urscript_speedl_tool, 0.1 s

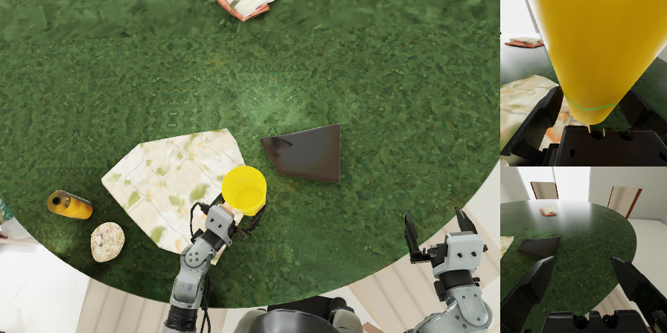R 255 707 115, -8 26 96, 100 2 8, 82. L -95 806 176, 61 19 77, 79 -1 -62, 74. Camera 866, -11 95 30, 99 11 0

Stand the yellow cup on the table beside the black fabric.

speedl(in_tool([0.000, 0.000, 0.000, 0.00, 0.00, 0.00]), a=5) # right
rq_move(0) # right
speedl(in_tool([-0.001, 0.065, 0.001, -0.13, -0.01, 0.02]), a=5) # left
rq_move(68) # left
